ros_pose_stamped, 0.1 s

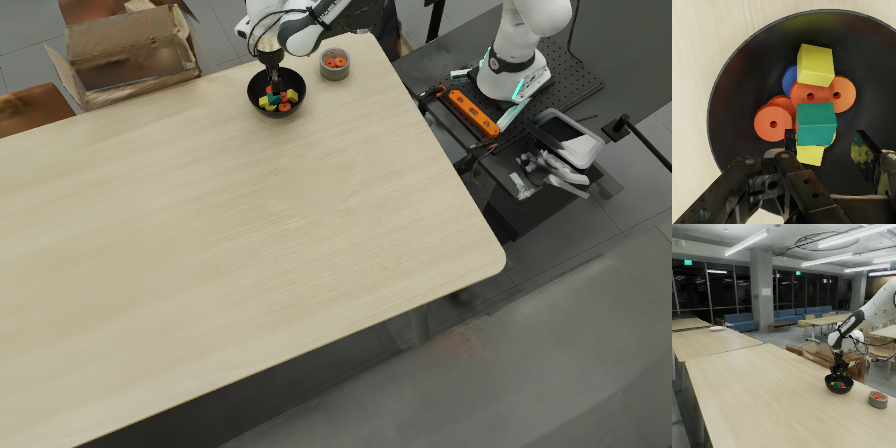R 592 -307 82, 1 1 -100, 32 95 2, 42. Camera 1014 682 1303, -25 -38 -89, -85 53 0
pose: {position: {x: 0.5916, y: -0.3073, z: 0.0822}, orientation: {x: 0.161, y: 0.987, z: 0.007, w: 0.006}}
gripper: {position: 0.0422}

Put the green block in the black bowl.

pose: {position: {x: 0.6150, y: -0.3179, z: 0.1458}, orientation: {x: 0.162, y: 0.987, z: 0.003, w: -0.002}}
gripper: {position: 0.0816}
